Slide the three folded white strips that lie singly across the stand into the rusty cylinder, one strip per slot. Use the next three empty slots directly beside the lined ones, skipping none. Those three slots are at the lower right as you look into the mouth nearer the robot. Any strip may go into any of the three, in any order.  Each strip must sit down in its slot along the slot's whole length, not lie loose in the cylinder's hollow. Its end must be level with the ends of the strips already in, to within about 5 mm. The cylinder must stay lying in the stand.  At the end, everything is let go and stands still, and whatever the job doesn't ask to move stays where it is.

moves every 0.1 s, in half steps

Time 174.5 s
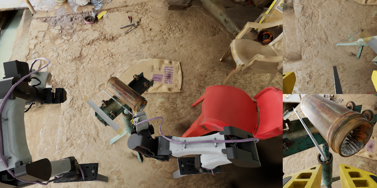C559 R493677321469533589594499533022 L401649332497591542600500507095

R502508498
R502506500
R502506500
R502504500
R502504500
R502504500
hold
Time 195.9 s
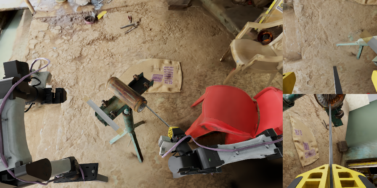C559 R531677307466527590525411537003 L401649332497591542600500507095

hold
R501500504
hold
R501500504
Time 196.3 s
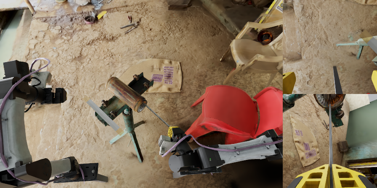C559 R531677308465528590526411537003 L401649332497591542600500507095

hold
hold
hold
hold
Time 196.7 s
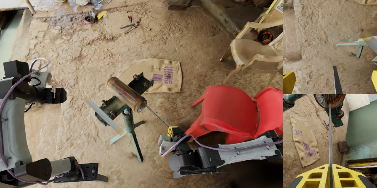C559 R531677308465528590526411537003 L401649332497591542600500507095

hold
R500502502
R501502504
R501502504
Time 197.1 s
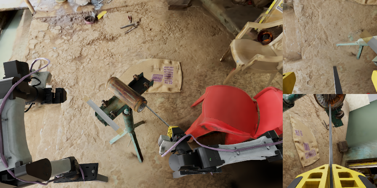C559 R531677308465528590526411537003 L401649332497591542600500507095

R503502504
R500500500500500500497
hold
hold
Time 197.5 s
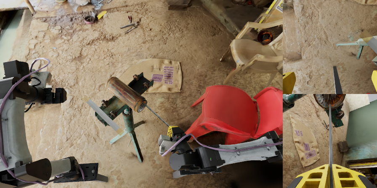C559 R531677308465528590526411537003 L401649332497591542600500507095

hold
R504500497
R509500493
R513500492
R515498494
R512496496
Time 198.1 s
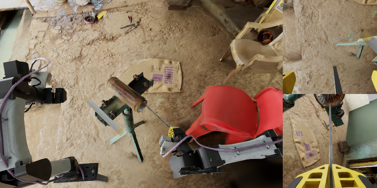C559 R532677308465527590528412538003 L401649332497591542600500507095

R506494499
R502494500
R502494502
R500494502
R500494502
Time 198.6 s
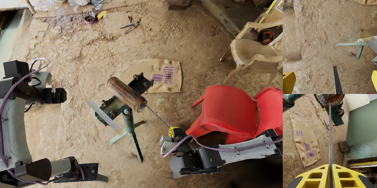C559 R532677308465527590527411537003 L401649332497591542600500507095

R498496502
R498496502
R498496502
hold
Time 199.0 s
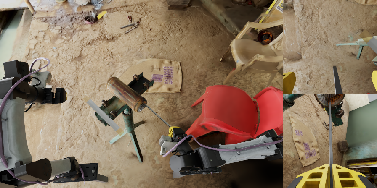C559 R532677308465527590526411537003 L401649332497591542600500507095

hold
hold
hold
hold
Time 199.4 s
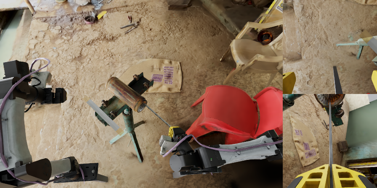C559 R532677308465527590526411537003 L401649332497591542600500507095

R498498500
hold
R496498501
hold
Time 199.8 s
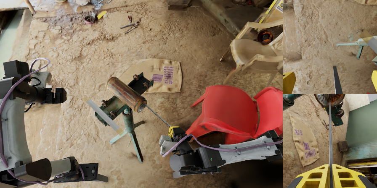C559 R532677308466528590526411537003 L401649332497591542600500507095

R496498501
hold
hold
hold
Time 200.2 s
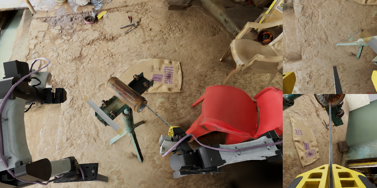C559 R532677308466528590525411537003 L401649332497591542600500507095

hold
hold
R496500501
hold
R496500503
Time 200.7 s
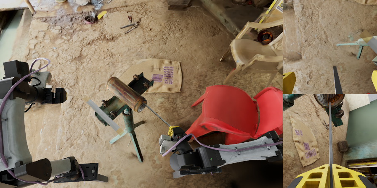C559 R532677308465528590526411537003 L401649332497591542600500507095

hold
hold
hold
hold
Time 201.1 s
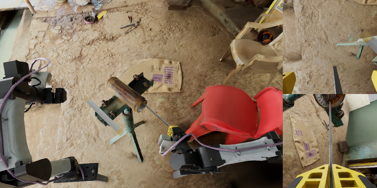C559 R531677309465528590526411538003 L401649332497591542600500507095

hold
hold
hold
hold
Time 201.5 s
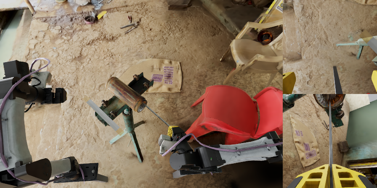C559 R531677309465528590526411538003 L401649332497591542600500507095

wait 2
R500502502
R501502504
R501502504
hold
R498502502
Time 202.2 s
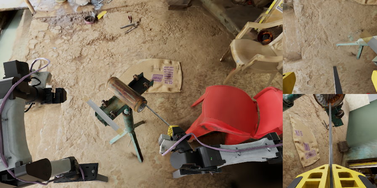C559 R531677309465527590526411537003 L401649332497591542600500507095

hold
hold
hold
hold
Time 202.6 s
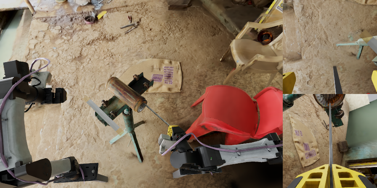C559 R531677309465527590526411537003 L401649332497591542600500507095

R500502502
R498502502
hold
R496500503
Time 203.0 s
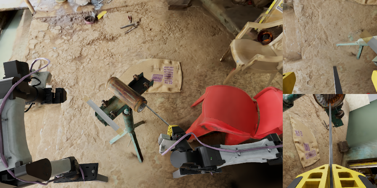C559 R531677310465527590526411537003 L401649332497591542600500507095

R496502503
R497502505
R495502505
R495502505
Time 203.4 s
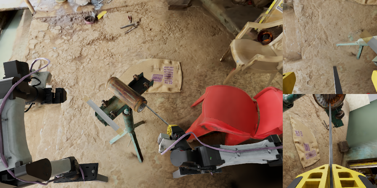C559 R530677310465527590527411538003 L401649332497591542600500507095

hold
hold
hold
hold
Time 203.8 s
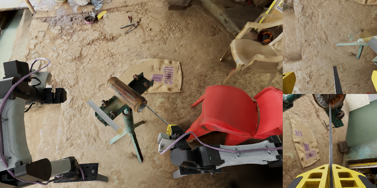C559 R530677310465527590526411537003 L401649332497591542600500507095

R500500500500500500514
hold
hold
R500500498500500500490
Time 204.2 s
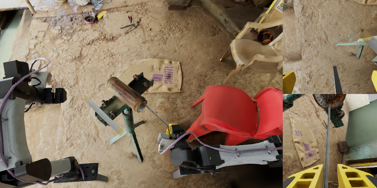C559 R530678311465527590526411537016 L401649332497591542600500507095

R500500498500500500490
hold
hold
hold
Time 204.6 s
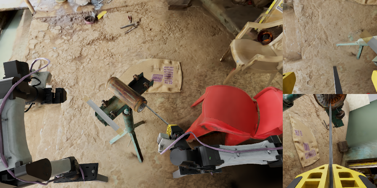C559 R530678311466528590526411537004 L401649332497591542600500507095

hold
R500498502
R501496504
R499496506500498500500
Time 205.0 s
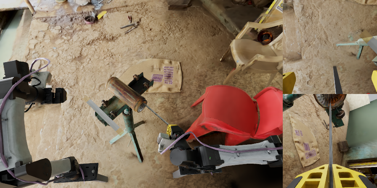C559 R530678311466528590526411537004 L401649332497591542600500507095

R497496506
R495496509
R491500507
R489500508
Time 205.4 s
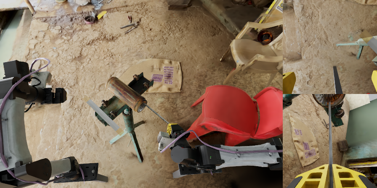C559 R531678312466528590526411537004 L401649332497591542600500507095

R487500508500494502500
R487500510500492502500
R485498510500492502500
R485496508500492502500
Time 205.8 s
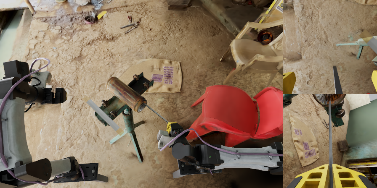C559 R530678314466528590525411538004 L401649332497591542600500507095

R483496506501492504500
R483498506501492504500
R483498506501492504500
R481496507501492504500
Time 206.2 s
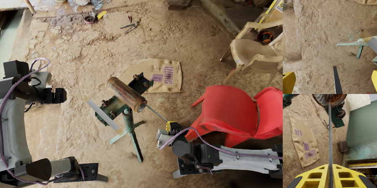C559 R530679315466528589525411538004 L401649332497591542600500507095

R481496507503492504500
R481498507503492504500
R481498509503492504500
R481496509501492504500
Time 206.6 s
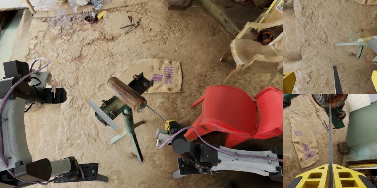C559 R529679317465528589525411538004 L401649332497591542600500507095

R481496509501492504500
R481496507503490504500
R483496506503490506500
R483496506503490506500
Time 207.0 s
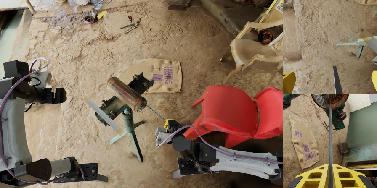C559 R528680318464528589525411538004 L401649332497591542600500507095

R481494507503490506500
R482494504503492504500
R484492502503492504500
R486492500503492504500
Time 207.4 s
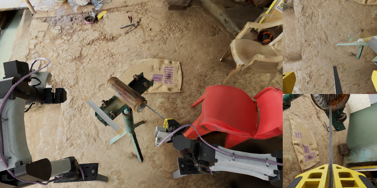C559 R527680319463528589525411538004 L401649332497591542600500507095

R488492500503494504500
R488492498503494504500
R490494499501494504500
R492494499501494504500
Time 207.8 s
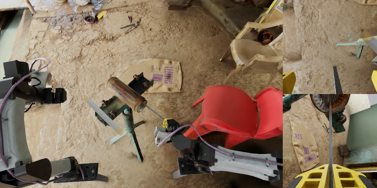C559 R526679319462527588525411538004 L401649332497591542600500507095

R494496499
R496496499
R496496499
R496496499
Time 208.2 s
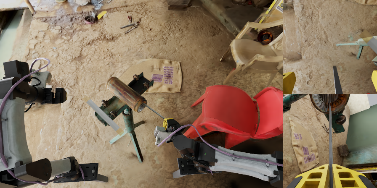C559 R526679319461527588524411538004 L401649332497591542600500507095

R496496499
R496496499
R496496499
R496498499
R498496500
R498498500
hold
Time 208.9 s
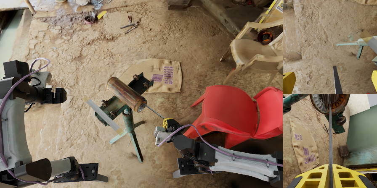C559 R526679319461527588525411538004 L401649332497591542600500507095

R500500500
hold
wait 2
R502500500500500500496
hold
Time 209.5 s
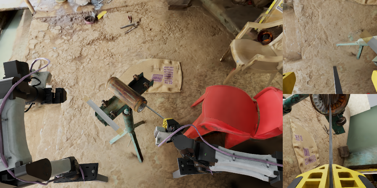C559 R526679319460527588525411538003 L401649332497591542600500507095

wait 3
R502502502500502498505
R504502501
R504504501499504496500
R506504501499506496500
R506504503499506496500
R506506503497506496500
R508506503499506496500
R508506503497508494500
R508506503499508494500
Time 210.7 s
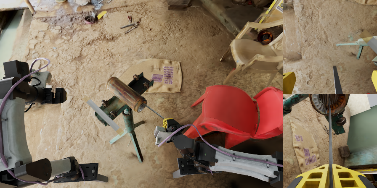C559 R526679319460527588526411539003 L401649332497591542600500507095

R508506503499508494500
R508506503499506494500
R508504503499506494500
R508504503499506494500
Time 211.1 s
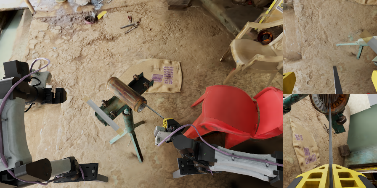C559 R526680319462527588526411538003 L401649332497591542600500507095

R508502503499504496500
R506502501
R506502501
R506502501
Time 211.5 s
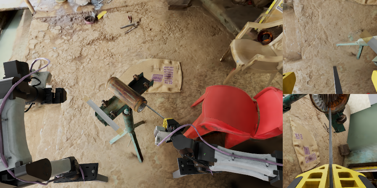C559 R526680319462527588526411539003 L401649332497591542600500507095

R504502501
R504502501
R504502501
R504502501
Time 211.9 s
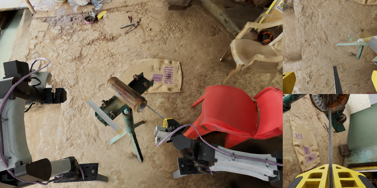C559 R527679319462528588525411539003 L401649332497591542600500507095

hold
hold
hold
R500502500500500498514
hold
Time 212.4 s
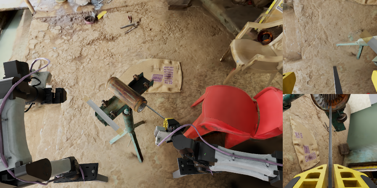C559 R527680319463529589524411539012 L401649332497591542600500507095

hold
R494494501501498504490
R492492499501498506490
R492492499
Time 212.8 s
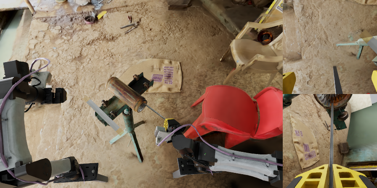C559 R528681319464529589523411539004 L401649332497591542600500507095

R492492499
R494494501
R496494501
R494494499
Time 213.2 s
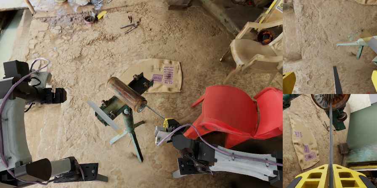C559 R527680319464528589524411538004 L401649332497591542600500507095

R494496499500500500500
R492496499
R492496499500504500500
R492494501
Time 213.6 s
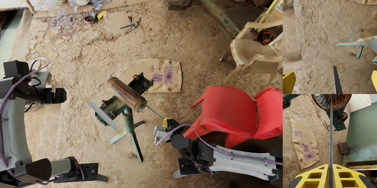C559 R527680320465529589523411538004 L401649332497591542600500507095

R494494501
R494494503
R492494503
R493494505
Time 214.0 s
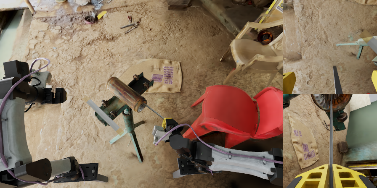C559 R526680320466528590524410537004 L401649332497591542600500507095

R491494505
R488494504
R488494504
R488494504
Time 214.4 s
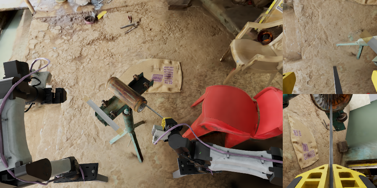C559 R525680321466528590524410537004 L401649332497591542600500507095

R489494506
R489494506
R489494506
R488492504
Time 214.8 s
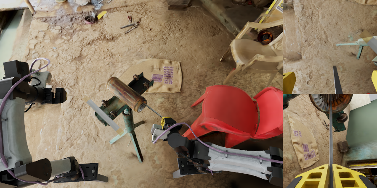C559 R524681321466528590525411538004 L401649332497591542600500507095

R486492504
R486492504
R489494506
R489494506
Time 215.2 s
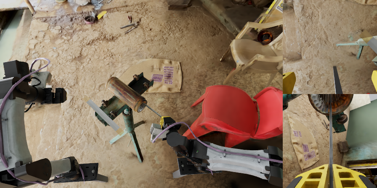C559 R523681322466528590525411538004 L401649332497591542600500507095

R488494504
R488494504
R488492504
R489494506
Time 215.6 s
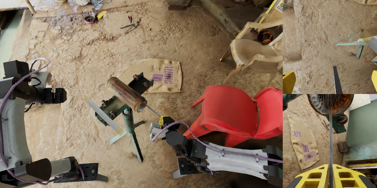C559 R522681323466528590525411538004 L401649332497591542600500507095

R487494506
R487494506
R486492504
R488492504
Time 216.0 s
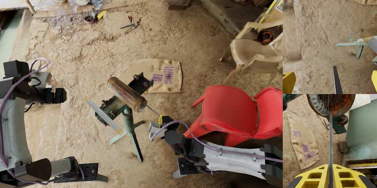C559 R522681324467529590525411537004 L401649332497591542600500507095

R488494504
R489496506500498500500
R489496506
R489494506
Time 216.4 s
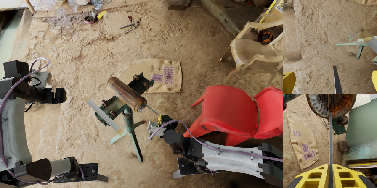C559 R521681325468529590525411537004 L401649332497591542600500507095

R488494504
R488494504
R486496504
R487496506
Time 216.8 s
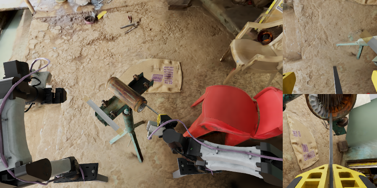C559 R520681325468529590525411537004 L401649332497591542600500507095

R487496506
R489494506
R488494504
R486496504
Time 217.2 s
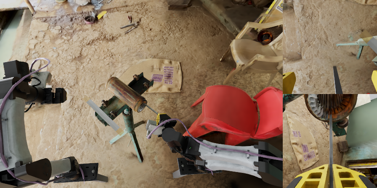C559 R519681326468529590525411537004 L401649332497591542600500507095

R486496504
R488496504
R490496501
R492496501
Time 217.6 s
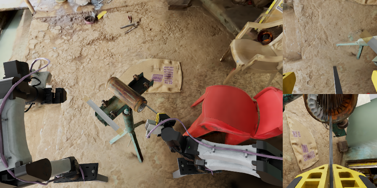C559 R518681327468528590525411537004 L401649332497591542600500507095

R492496499
R492496499
R494496499
R496498501
